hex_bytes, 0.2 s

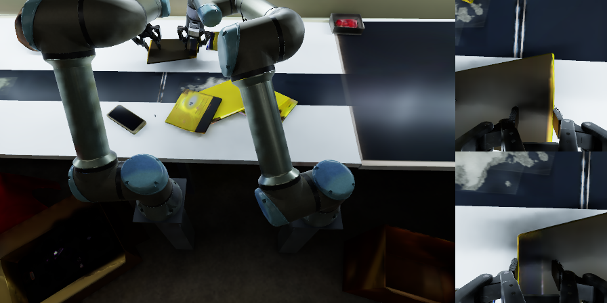R -170 911 1030, -22 98 1, -98 -22 3, 49. L -340 908 1032, 22 98 -1, -98 22 -2, 48. Camera 970, -1 87 49, 100 2 0

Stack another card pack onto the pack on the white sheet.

78B70F6F38038028127317826A976C80280180B741
